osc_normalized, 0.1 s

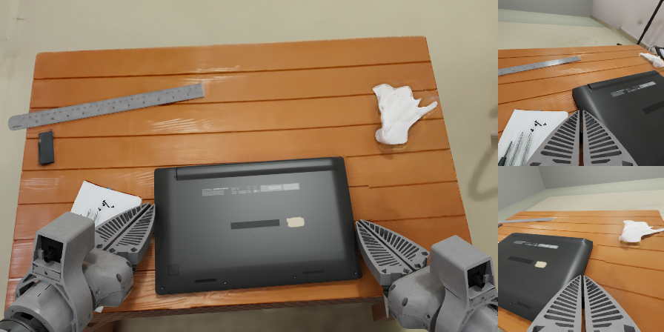R 534 -57 26, 72 33 -61, 31 -94 -14, 1. L 580 264 25, 68 -38 -63, -38 -91 15, 2. Camera 397 142 675, 36 -5 -93, -7 -100 3

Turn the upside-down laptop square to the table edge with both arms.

[0.022, -0.036, 0.008, 0.002, -0.009, 0.004, 0.74, -0.005, 0.037, 0.005, 0.000, 0.000, 0.000, 0.94]
